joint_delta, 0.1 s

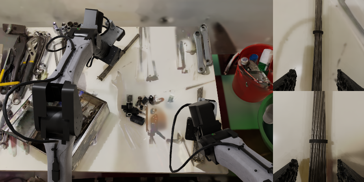R joints 17 81 31 -11 12 22, 295 -176 18, 52 -7 -85, -15 -99 -1, 49. L joints -7 138 120 -47 13 24, 559 121 59, 38 -28 -88, -57 -82 1, 51. Camera -6 11 855, 46 2 -89, 0 -100 -3

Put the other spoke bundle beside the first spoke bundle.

R500498498491500500501 L500500500506503501499
